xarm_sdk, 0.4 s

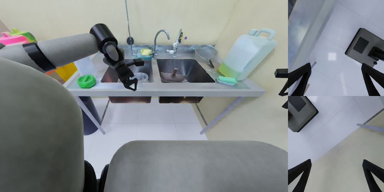R 326 -544 172, 7 8 -99, 77 -64 0, 89. L 459 134 149, 16 -29 -94, -87 -49 0, 89. Base. Camera 64 61 463, 70 0 -72, 0 -100 0
right.set_servo_cartesian([325.7, -544.3, 171.7, 179.7, -6.4, 50.4])
right.set_gripper_position(843)
left.set_servo_cartesian([459.2, 134.1, 149.3, 179.9, -19.1, -60.7])
left.set_gripper_position(842)
base.move(0.0, 0.0, 0.0)

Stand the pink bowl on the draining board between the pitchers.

left.set_servo_cartesian([459.2, 134.1, 149.1, 179.8, -19.0, -60.6])
left.set_gripper_position(840)
base.move(19.7, 4.1, 0.0)
